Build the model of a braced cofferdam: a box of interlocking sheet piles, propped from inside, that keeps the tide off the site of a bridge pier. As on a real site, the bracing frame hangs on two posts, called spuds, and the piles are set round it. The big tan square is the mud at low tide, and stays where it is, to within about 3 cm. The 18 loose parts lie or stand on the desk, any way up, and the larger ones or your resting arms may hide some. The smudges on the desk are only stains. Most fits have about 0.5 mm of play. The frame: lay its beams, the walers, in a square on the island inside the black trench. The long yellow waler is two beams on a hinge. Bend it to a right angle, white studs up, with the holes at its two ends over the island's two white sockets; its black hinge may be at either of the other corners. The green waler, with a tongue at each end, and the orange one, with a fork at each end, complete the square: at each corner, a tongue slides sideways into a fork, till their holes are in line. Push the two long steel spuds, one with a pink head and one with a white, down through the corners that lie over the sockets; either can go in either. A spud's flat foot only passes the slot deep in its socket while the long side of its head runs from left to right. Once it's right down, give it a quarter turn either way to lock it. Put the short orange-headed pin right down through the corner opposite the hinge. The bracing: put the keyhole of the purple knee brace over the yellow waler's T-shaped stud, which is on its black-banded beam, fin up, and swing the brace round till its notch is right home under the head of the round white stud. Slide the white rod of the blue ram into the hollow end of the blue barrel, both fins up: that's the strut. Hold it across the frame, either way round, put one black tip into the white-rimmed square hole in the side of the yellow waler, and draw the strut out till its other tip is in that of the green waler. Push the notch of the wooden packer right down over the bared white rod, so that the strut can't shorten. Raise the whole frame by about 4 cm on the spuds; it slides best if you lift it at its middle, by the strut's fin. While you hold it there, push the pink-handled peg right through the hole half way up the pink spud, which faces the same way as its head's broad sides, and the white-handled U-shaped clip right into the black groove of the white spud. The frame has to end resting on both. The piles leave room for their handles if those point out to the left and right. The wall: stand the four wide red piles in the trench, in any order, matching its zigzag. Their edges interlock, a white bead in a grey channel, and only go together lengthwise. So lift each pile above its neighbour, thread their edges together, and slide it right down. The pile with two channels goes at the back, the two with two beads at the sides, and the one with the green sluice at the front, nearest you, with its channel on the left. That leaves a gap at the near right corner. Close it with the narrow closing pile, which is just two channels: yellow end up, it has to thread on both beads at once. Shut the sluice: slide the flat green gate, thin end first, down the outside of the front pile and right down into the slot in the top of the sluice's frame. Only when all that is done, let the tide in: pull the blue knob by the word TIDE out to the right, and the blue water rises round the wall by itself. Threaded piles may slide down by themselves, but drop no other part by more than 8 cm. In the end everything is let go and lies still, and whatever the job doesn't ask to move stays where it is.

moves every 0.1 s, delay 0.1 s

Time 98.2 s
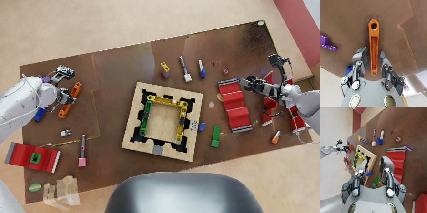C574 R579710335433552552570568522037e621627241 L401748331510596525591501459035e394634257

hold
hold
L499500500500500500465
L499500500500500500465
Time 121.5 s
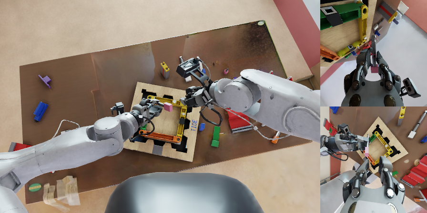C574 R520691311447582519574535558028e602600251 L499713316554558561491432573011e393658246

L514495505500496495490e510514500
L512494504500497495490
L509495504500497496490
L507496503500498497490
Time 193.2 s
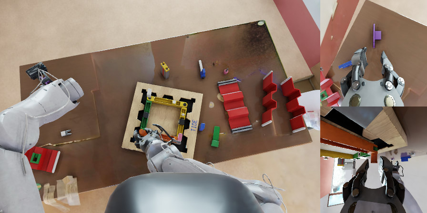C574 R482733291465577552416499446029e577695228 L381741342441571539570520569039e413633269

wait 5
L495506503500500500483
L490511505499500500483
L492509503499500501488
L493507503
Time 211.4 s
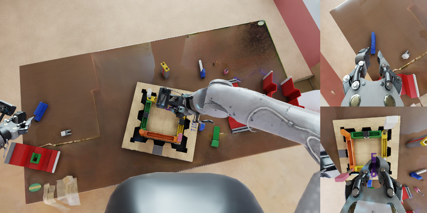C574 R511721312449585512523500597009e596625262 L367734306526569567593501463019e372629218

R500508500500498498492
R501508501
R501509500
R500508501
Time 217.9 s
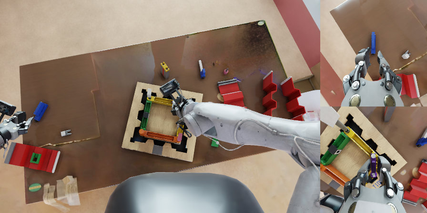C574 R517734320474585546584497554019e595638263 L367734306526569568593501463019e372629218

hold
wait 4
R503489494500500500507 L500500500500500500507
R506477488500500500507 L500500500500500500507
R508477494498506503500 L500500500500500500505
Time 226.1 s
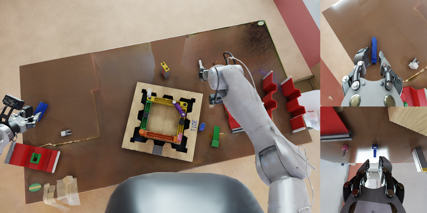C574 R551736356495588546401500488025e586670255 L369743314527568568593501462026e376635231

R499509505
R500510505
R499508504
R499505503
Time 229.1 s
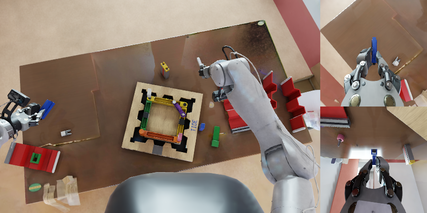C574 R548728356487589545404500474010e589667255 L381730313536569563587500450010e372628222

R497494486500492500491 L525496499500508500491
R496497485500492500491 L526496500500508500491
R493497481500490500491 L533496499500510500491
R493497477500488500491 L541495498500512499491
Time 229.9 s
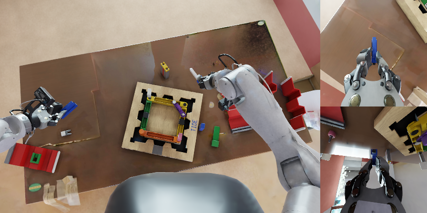C574 R543723341473588540416499446010e600667248 L406728312552569551570500428010e373627225

R496500485501492500491 L527496498500508500491
R495500484501492500491 L527496499500508500491
R493499480500489500491 L532496498500510500491
R492499477500488500491 L540495497500512500491
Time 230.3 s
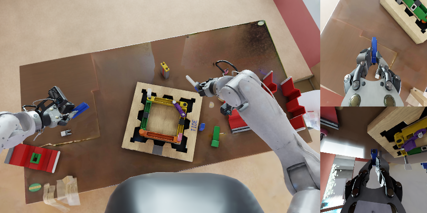C574 R540722334468588536424499434010e604667245 L418726312558569544560500420010e374627228

R496499485500492500491 L526496498500508500491
R495500484500492501491 L526496498500508500491
R493498480500490501491 L532497498501510501491
R492499477500488500491 L540495497501513500491
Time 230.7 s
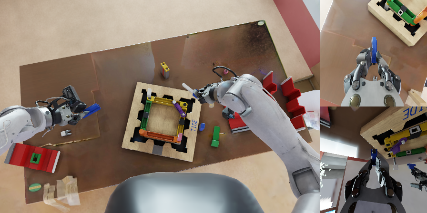C574 R538722326463587531434499425010e607667242 L430725311563569536550500413010e376626233

R495499485500492500491 L527496498500508500491
R495499484500492500491 L526496499500508500491
R493499480501489500491 L532496498500510500491
R492499477501488501491 L538495498501512500491
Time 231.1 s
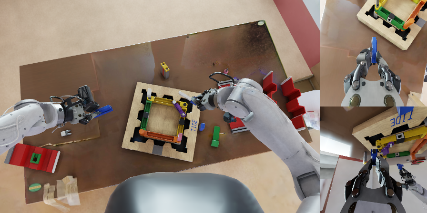C574 R535721319459587526446500416010e610666240 L442724310567569527538500407010e379626239

R495499484500492501491 L525496499501508500491
R495499484500492500491 L526496498500508500491e512495517
R493498481500489500491 L532496497500510500491e516495521
R491498477500488500491 L538495497500512500491
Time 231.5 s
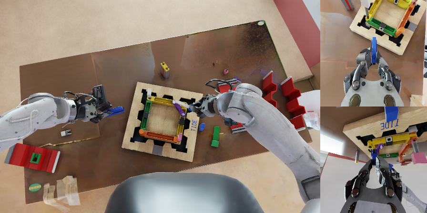C574 R533720312455587521458500409010e612665238 L455723310570569519525500403010e384625246

R495499485500492500491 L523498498500508501491
R495502486500492501491 L524497499501508501491
R495504484500491501491 L530497499500510501491
R494506482500490500491 L538495498500512500491
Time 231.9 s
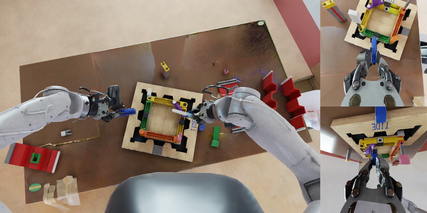C574 R531720306452587515469500405010e614665237 L464722309571569511514500401010e389624252

R496504488500493500491 L525498499501508500491
R498508495 L524498498501507500491
R499512499 L530498498500509500491
R500516499 L538496497500512500491
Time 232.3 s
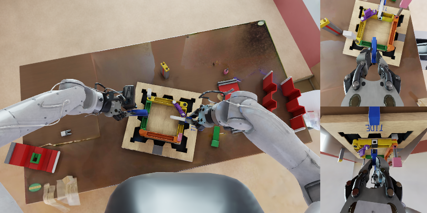C574 R529722301451586511479500402010e614665236 L476720309572569501501501400010e396624259

R498511499 L525497499500508500491
R498505499 L521501499501507500491
L521505500501507501491
L524504498500507500491e525501513
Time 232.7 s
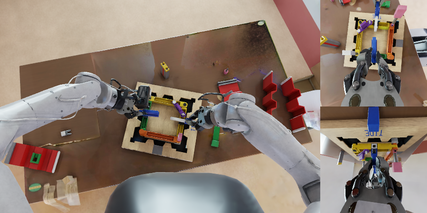C574 R529726301451587511478500402010e614666236 L487719308572569492489501401010e404625265

L518503499500506500491
L512504499500505501491
L507503500
L503505500
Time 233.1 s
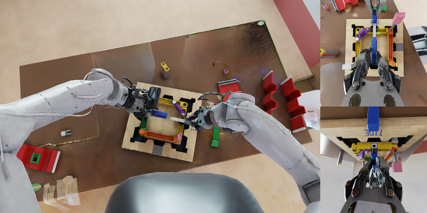C574 R529726301451587511478500402010e613666236 L496721307571569486480500402010e413626269

L500507501
L500508500
L500508500
L500508501e507500503
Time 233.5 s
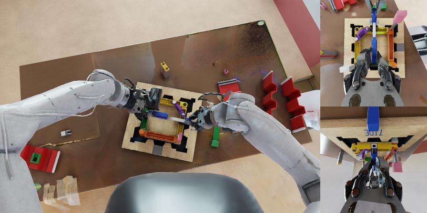C574 R529726301451587511478500402010e613666236 L497723307571569485479500402010e414628270

L500508501e508499503
L499506500
L499502501
hold
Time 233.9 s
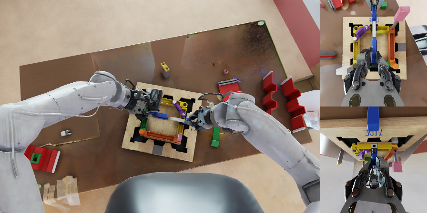C574 R529726301451587511478500402010e613666236 L497725307571569485479500402010e416628271

hold
R498500501 L501500501
R496500502501500501491 L503500501499500499491
R495500502 L504500501
R495500501 L503501500
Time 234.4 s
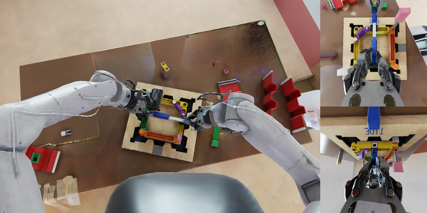C574 R528726301450586511479500402010e613667236 L498725308571569485479500402010e417628271

R490500502 L504500499
R486500503 L504500499
R484499504 L503500499
R484499504 L502499500
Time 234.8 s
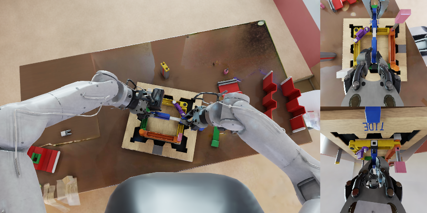C574 R524726302450586511478500402010e611668238 L499726307571568484479499402010e418629271

R490499502 Le505495502
R492499502 Le506495502
R492499503
R490499503
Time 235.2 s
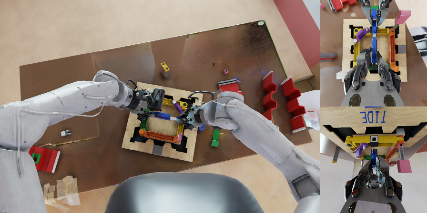C574 R520726303450586511478500402010e608669240 L499726307571568484479499402010e419628272

R494499502
R495499501
R494499501
R492499502
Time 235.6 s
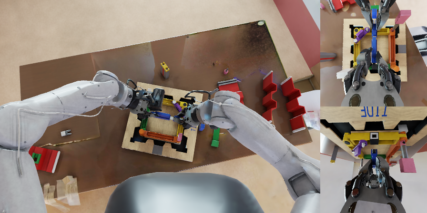C574 R518726303450586511478500402010e606669241 L499726308571569484479500402010e419627272

R491498502
R492498501 L502499499
R494497500 L503498498
R494497500 L503498498e504497501
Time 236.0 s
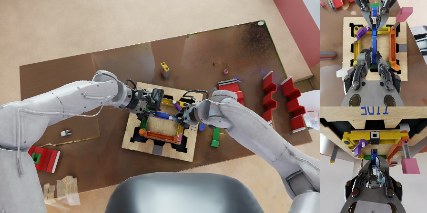C574 R516727304451587511478500402010e605670242 L498726308571569485479500402010e419627272

R495497500 L503498498
R497498500
hold
hold
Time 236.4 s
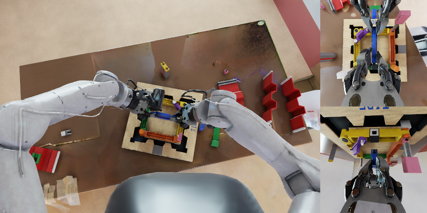C574 R515726304450586511478500402010e604670243 L499725307571568484479500402010e420627272

R500504500501500499491 L500505500
R500508500501501498491 L500510500500500499491
R500512499 L500514499
R500513499 L499515499
R500511499 L499512499
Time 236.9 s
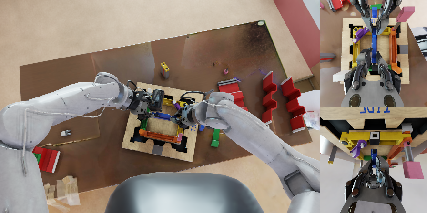C574 R515730304452587513478502403010e604671243 L499729308572567485479500402010e421629272

R500509499 L499510499
R500508500 L499509500
R500508500 L499509500
R500506499 L499507499
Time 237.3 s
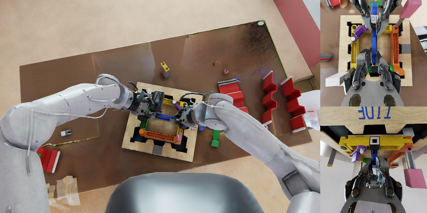C574 R515733304452587513478502403010e603672242 L499732308572567485479500402010e422632272

R500506499 L498507499
R501507499 L498507500
R501505499 L498506500e505501501
R501503499 L498504499e504499501
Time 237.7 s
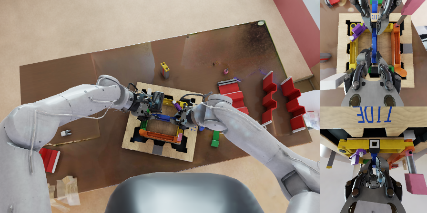C574 R515735304452587513478502403010e603672242 L499734308572567485479500402010e423633272

L498502500
L498501501
L498501500
L498501500
L498501500
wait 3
R502500500 L497501501
R504500499 L496501501
R505500499 L495501501
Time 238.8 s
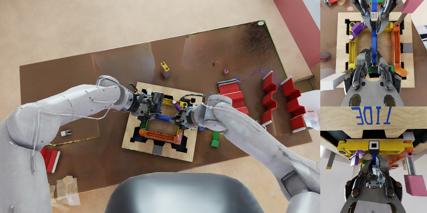C574 R515735304452587513478502403010e603672242 L499734307572567484479500402010e424633273

R506499499 L494500501
R506499499 L494500502
R506499499 L493500502
R505500499 L495501502
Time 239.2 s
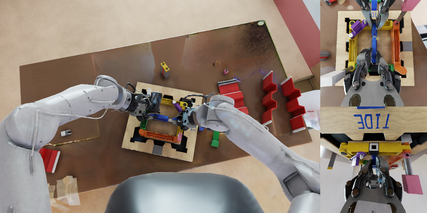C574 R517735303452587512478502402010e604672241 L497734308572567484479500402010e423633273

R504500500 L496501502
R503501500 L496502502
R503501500 L496502502
R503501500 L496502502
R503501500 L496502502
R503501500 L496502502
R503500500 L496502502
R503500500 L496502502
R503501500 L496502502
R503501500 L496502502
R503501500 L496501502
R503501500 L496501502
R502501501 L498502501
R500501501 L500502501
R502501500 L497501501
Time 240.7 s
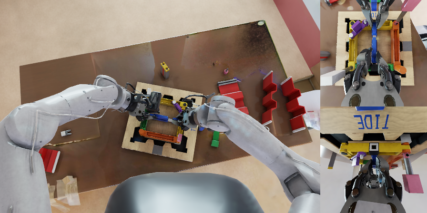C574 R517735303451586512478502402010e605672241 L497734307573567484479500402010e423633272

R504500500 L495501502
R504500500 L496501502
R502500500 L498501502
hold
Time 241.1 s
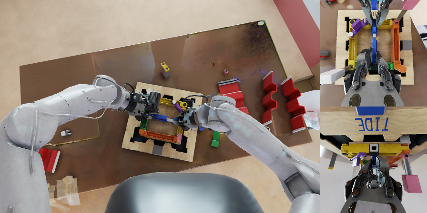C574 R518735303451587512478502402010e605672241 L496734308572567484479500402010e422633272

hold
R501500500500501500514 L499501501501500500514
R501500500500501500512 L499501501501500500512
R501500500500500500509 L499500500500500500509
L502499499
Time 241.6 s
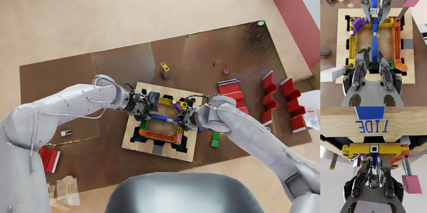C574 R518736303452587513477501403020e605672240 L495735308572568485479500402020e422633272

L502499499
L503499498
L503499497
L503499497
L503499497
L503499497
L503499497
L502499498
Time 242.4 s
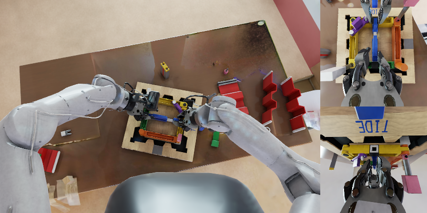C574 R518736303452587513477501403020e605672240 L495735308572568485479500402020e422633272

L502499499
hold
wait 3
R506487499 L497487501500500500520
R512475497 L492474502500500500520
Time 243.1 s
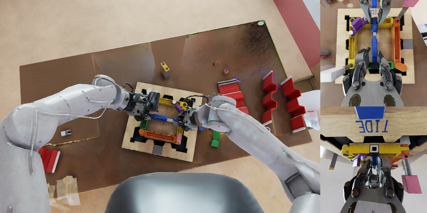C574 R518736303452587513477501403020e605672240 L495735308572568484479500402020e422633272

R517478504503497496500 L485466505501498500513
R518489509505494493500 L483466503501497501500
R516494511505492492500 L482466500500497502500
R511497507503496495500 L490479500
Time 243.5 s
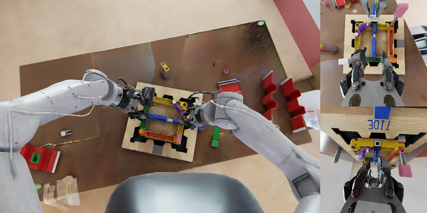C574 R524728304455588513484506402020e608668241 L490721308572568486481500402040e415622270

R510499508503496494500 L484487493500497503500e489478492
R512502509504493492500 L476489483499494505500e481473487
R514501513505492492500 L470485482499492506500
R508500508502495495500 L482490489499495503500
